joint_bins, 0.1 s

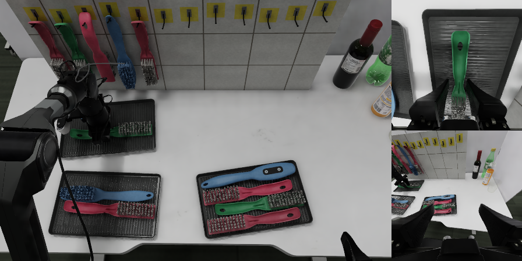R joints 7 1 -29 4 64 0, 102 -283 259, 86 16 -48, 13 -99 -10, 99. L joints -2 125 -87 -1 57 -99, 412 291 28, -3 0 -100, 99 12 -3, 38. Camera -6 -2 853, 46 4 -89, 3 -100 -3

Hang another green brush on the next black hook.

128 128 128 128 128 128 255 128 129 128 128 127 128 96
